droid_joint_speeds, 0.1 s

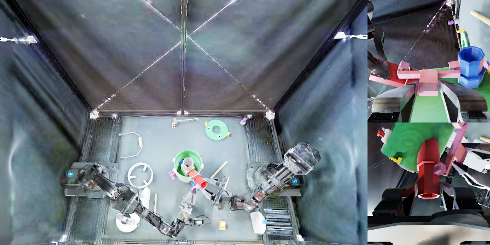R joints 40 -8 49 -100 68 102, -62 -91 227, 44 89 -15, -81 32 -50, 36. L joints -32 49 -9 93 95 -27, -77 -56 147, 86 -51 11, 20 14 -97, 25. Camera -248 10 1228, 45 -1 -89, 0 -100 1

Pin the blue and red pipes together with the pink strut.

[-0.02, 0.00, 0.00, -0.01, -0.02, 0.00, 1.00, 0.03, 0.02, -0.04, 0.02, -0.02, 0.01, 1.00]
